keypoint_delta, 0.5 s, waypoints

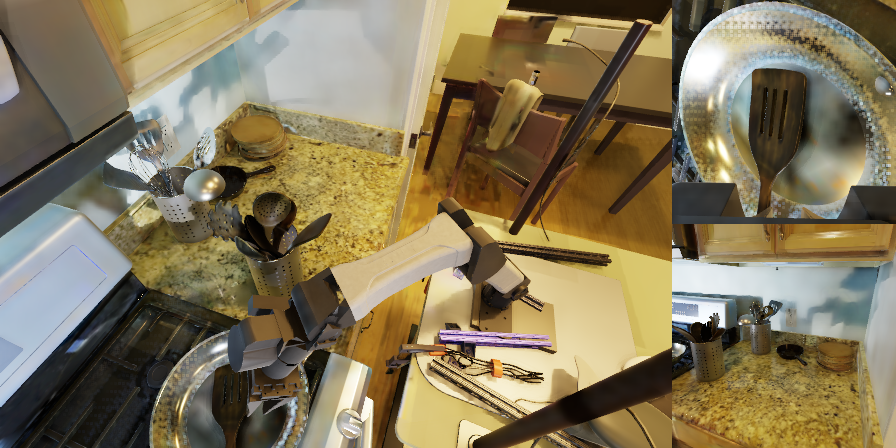R -130 603 124, -49 86 -11, 84 51 19, 25. Camera 704, 0 75 67, 100 0 0

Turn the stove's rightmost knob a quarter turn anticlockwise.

R519459499497499510505502512
